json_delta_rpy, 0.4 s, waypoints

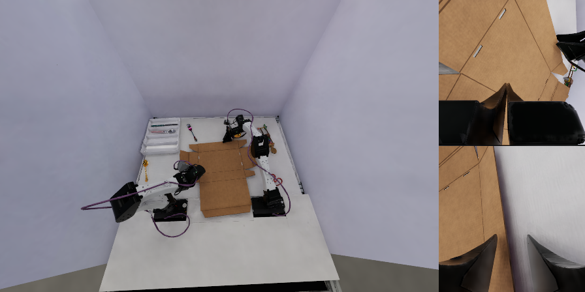R 484 -51 37, -11 91 -39, 88 -10 -47, 40. L 224 119 84, 81 -5 -59, 50 -47 73, 0. Camera -167 16 957, 54 -3 -84, -3 -100 1

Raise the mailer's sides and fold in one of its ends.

{"right": {"position": {"x": -35.0, "y": 1.2, "z": 5.0}, "rotation": {"roll": 1.4, "pitch": 0.8, "yaw": 5.7}, "grip": 0.42}, "left": {"position": {"x": 5.1, "y": -3.8, "z": 9.7}, "rotation": {"roll": -1.8, "pitch": -1.5, "yaw": 0.7}}}
